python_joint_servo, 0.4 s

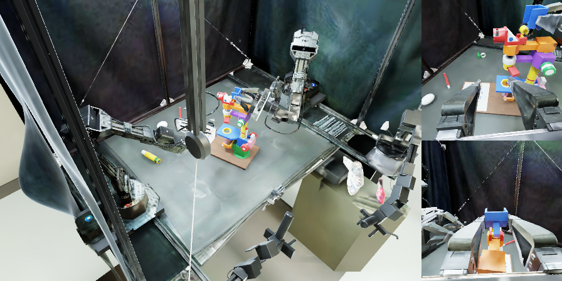R joints 33 18 14 -99 104 118, -35 -39 319, 87 42 26, 43 -90 4, 35. L joints -26 -18 51 100 52 -123, 4 91 243, 44 -87 -22, -89 -45 1, 44. Camera -682 661 1017, 54 -46 -71, -66 -75 0
right.servo_j([0.571, 0.321, 0.244, -1.730, 1.821, 2.067])
right.gripper.move(0.035)
left.servo_j([-0.449, -0.319, 0.887, 1.753, 0.900, -2.147])
left.gripper.move(0.044)

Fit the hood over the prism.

right.servo_j([0.567, 0.335, 0.230, -1.697, 1.829, 2.103])
right.gripper.move(0.000)
left.gripper.move(0.045)
